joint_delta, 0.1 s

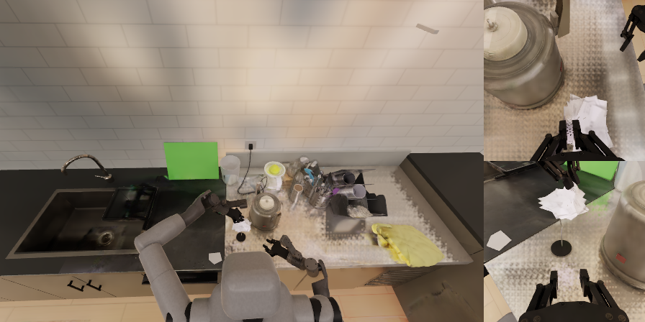R joints -31 25 8 -126 11 20 44, 344 -118 139, 60 72 -34, 77 -64 0, 30. L joints -92 36 101 -82 -58 25 -50, 473 11 180, 1 -67 -74, -100 -1 0, 9. Camera -90 47 1247, 69 -3 -72, -3 -100 2

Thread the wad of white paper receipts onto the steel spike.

R500500500500500500500501 L505501501497500499504491
